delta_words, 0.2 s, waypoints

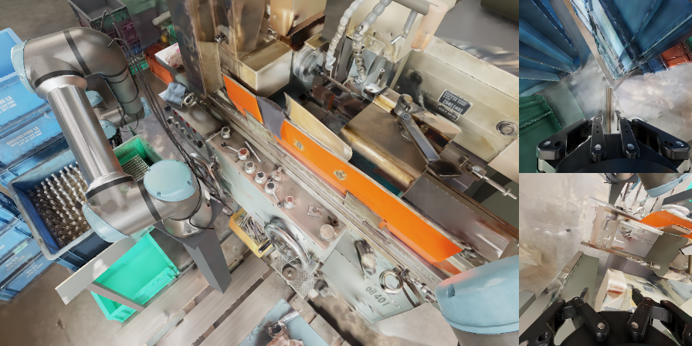R 784 437 251, 24 88 41, -87 0 49, 88. L -643 1137 849, 0 100 0, -24 0 97, 28. Camera 1160, 0 85 53, 100 0 0

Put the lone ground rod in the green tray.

R right 0 L right 1 down 10 away 1 tipaway 0 open 1
